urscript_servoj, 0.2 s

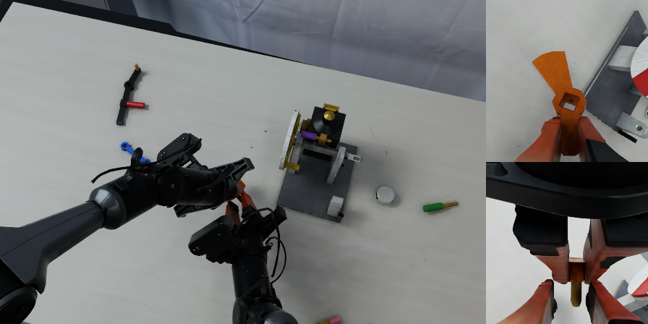R joints 60 119 -52 48 -48 -58, 349 46 92, 87 35 -36, 50 -67 55, 26. L joints -20 104 -61 -33 24 -38, 371 64 99, 39 -40 -83, 51 -66 56, 13. Camera 68 -32 895, 41 10 -91, 25 -97 0
servoj([1.0413, 2.0826, -0.9049, 0.8442, -0.8353, -1.0055]) # right
rq_move(189) # right
servoj([-0.3440, 1.8133, -1.0731, -0.5675, 0.4123, -0.6700]) # left
rq_move(223) # left

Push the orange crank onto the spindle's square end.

servoj([1.0382, 2.0829, -0.9084, 0.8538, -0.8277, -1.0167]) # right
rq_move(190) # right
rq_move(255) # left
